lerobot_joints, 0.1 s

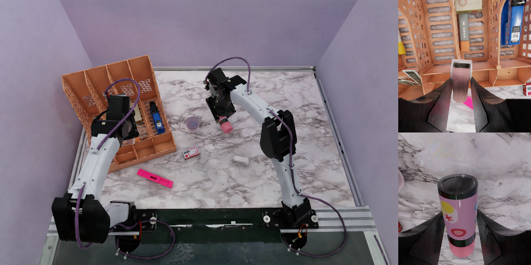R joints 30 135 122 -62 1 6, 422 -61 58, 23 10 -97, 41 -91 0, 45. L joints -6 70 60 -44 -12 -16, 297 305 153, 57 15 -80, 26 -97 0, 26. Camera -146 58 961, 48 -2 -88, -2 -100 2
{"right_j1.pos": 30.4, "right_j2.pos": 134.7, "right_j3.pos": 121.6, "right_j4.pos": -62.0, "right_j5.pos": 1.2, "right_j6.pos": 5.6, "right_grip.pos": 52, "left_j1.pos": -5.6, "left_j2.pos": 70.0, "left_j3.pos": 59.7, "left_j4.pos": -44.1, "left_j5.pos": -11.5, "left_j6.pos": -15.6, "left_grip.pos": 30}

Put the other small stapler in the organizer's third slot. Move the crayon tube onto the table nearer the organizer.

{"right_j1.pos": 30.0, "right_j2.pos": 136.8, "right_j3.pos": 119.4, "right_j4.pos": -58.3, "right_j5.pos": 1.4, "right_j6.pos": 5.4, "right_grip.pos": 0, "left_j1.pos": -0.5, "left_j2.pos": 67.7, "left_j3.pos": 59.3, "left_j4.pos": -39.0, "left_j5.pos": -12.4, "left_j6.pos": -12.9, "left_grip.pos": 0}
